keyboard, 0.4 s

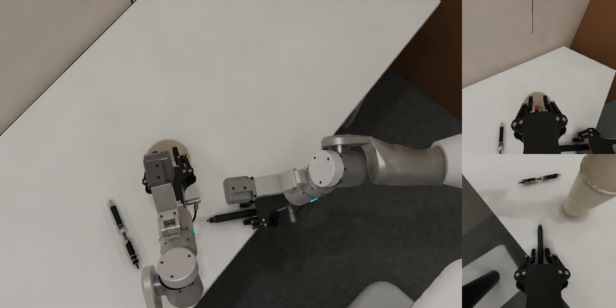R 37 1363 284, -56 82 -12, -21 0 98, 27. L -110 1238 361, -15 46 88, 97 -7 21, 29. Camera 1379, 0 96 28, 100 0 0

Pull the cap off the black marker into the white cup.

R> d5 r10 w1 z20 L> d2 r6 s10 z19
